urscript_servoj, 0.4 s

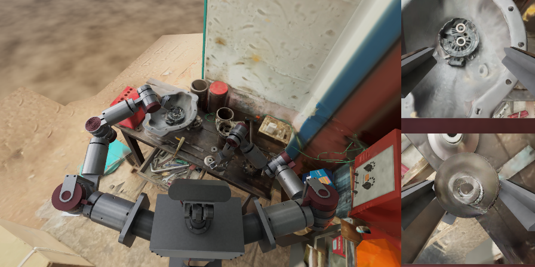R joints 160 -88 -123 -73 42 119 29, 361 -119 51, 11 8 -99, 47 -88 -2, 77. L joints -10 72 -10 -62 -78 79 -36, 616 181 252, 44 -20 -87, -43 -90 0, 82. Camera -188 5 1208, 56 0 -83, 3 -100 2
servoj([2.7888, -1.5311, -2.1455, -1.2699, 0.7338, 2.0793, 0.5056]) # right
rq_move(18) # right
servoj([-0.1771, 1.2491, -0.1702, -1.0831, -1.3553, 1.3702, -0.6252]) # left
rq_move(2) # left

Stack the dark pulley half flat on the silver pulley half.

servoj([2.8166, -1.5966, -2.1296, -1.1419, 0.6652, 2.0338, 0.3711]) # right
rq_move(144) # right
rq_move(1) # left
